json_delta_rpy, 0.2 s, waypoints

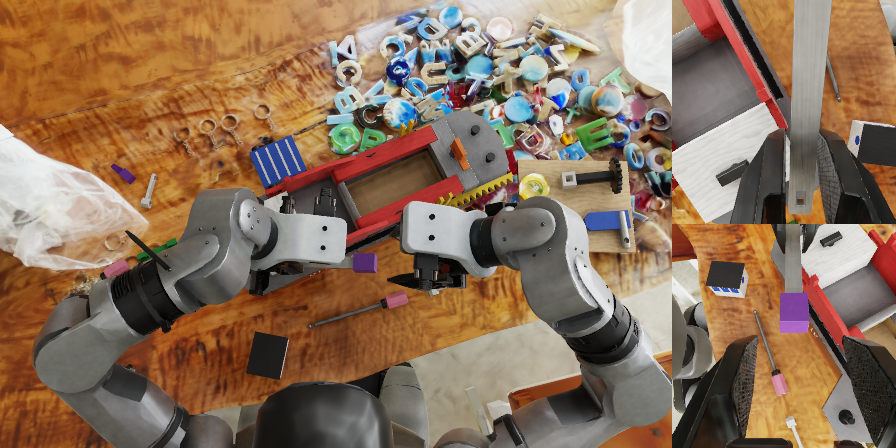R 231 -65 201, -2 71 -70, 100 -3 -6, 46. L 231 44 150, -6 -34 -94, -100 3 5, 14. Camera 117 -2 846, 23 1 -97, 4 -100 0

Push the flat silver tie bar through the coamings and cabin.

{"right": {"position": {"x": 1.2, "y": 0.0, "z": -9.0}, "rotation": {"roll": 4.8, "pitch": -0.9, "yaw": 1.4}, "grip": 0.73}, "left": {"rotation": {"roll": 0.0, "pitch": 0.1, "yaw": 0.0}, "grip": 0.00}}
